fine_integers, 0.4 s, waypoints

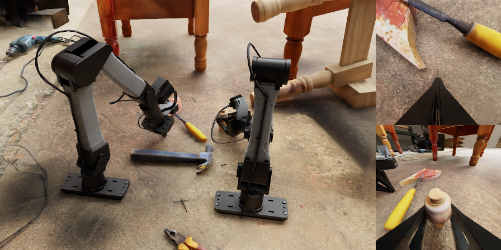R 360 -122 57, 61 76 -22, 77 -63 -1, 42. L 289 88 14, 40 -13 -91, -33 -94 -1, 2. Camera -617 -170 697, 81 15 -57, 17 -98 -1
36024,-12239,5680,-19005,-8879,-15145,4245,28853,8768,1422,29634,-5024,6616,154

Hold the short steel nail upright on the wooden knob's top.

36034,-12233,5733,-18967,-8906,-15194,0,28505,8635,1603,29529,-5138,6392,0
